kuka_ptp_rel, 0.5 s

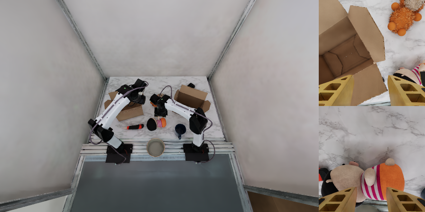R joints 50 108 91 -68 -3 50, 238 -14 117, 2 11 -99, -1 -99 -11, 35. L joints -34 92 101 -78 -13 -18, 304 137 259, 41 -2 -91, -22 -97 -7, 40. Camera -157 1 984, 49 -1 -87, -1 -100 1

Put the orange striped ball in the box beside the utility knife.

R: PTP_REL {A1 0.19, A2 0.75, A3 -2.60, A4 3.35, A5 0.08, A6 0.21}
R: GRIP(33.6)
L: GRIP(40.4)
